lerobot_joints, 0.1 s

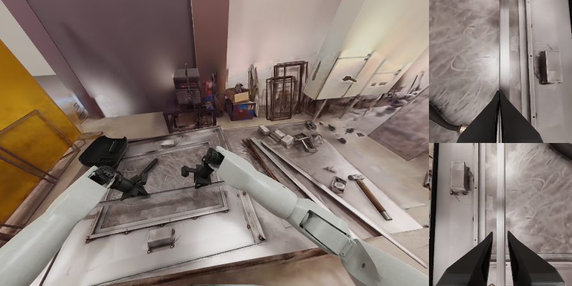R joints -40 -14 57 89 21 -44 77, 516 160 141, -9 46 -88, 98 18 -1, 28. L joints -2 58 -4 -97 -2 15 79, 480 413 116, 8 -48 -88, -98 -18 1, 2. Torso joints -314. Base. Camera 156 60 750, 74 1 -67, 1 -100 -1
{"right_j1.pos": -40.5, "right_j2.pos": -14.3, "right_j3.pos": 56.7, "right_j4.pos": 88.6, "right_j5.pos": 20.6, "right_j6.pos": -43.6, "right_j7.pos": 77.5, "right_grip.pos": 31, "left_j1.pos": -2.4, "left_j2.pos": 57.7, "left_j3.pos": -4.4, "left_j4.pos": -96.6, "left_j5.pos": -2.5, "left_j6.pos": 14.8, "left_j7.pos": 78.7, "left_grip.pos": 3, "t1.pos": -314.2, "forward.pos": 0.0, "left.pos": 0.0, "turn_left.pos": 0.0}

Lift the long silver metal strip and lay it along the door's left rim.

{"right_j1.pos": -41.2, "right_j2.pos": -16.8, "right_j3.pos": 55.8, "right_j4.pos": 92.6, "right_j5.pos": 20.5, "right_j6.pos": -45.5, "right_j7.pos": 79.4, "right_grip.pos": 32, "left_j1.pos": -4.3, "left_j2.pos": 58.4, "left_j3.pos": -1.4, "left_j4.pos": -96.8, "left_j5.pos": -1.4, "left_j6.pos": 17.0, "left_j7.pos": 78.0, "left_grip.pos": 0, "t1.pos": -314.2, "forward.pos": 0.0, "left.pos": 0.0, "turn_left.pos": 0.0}
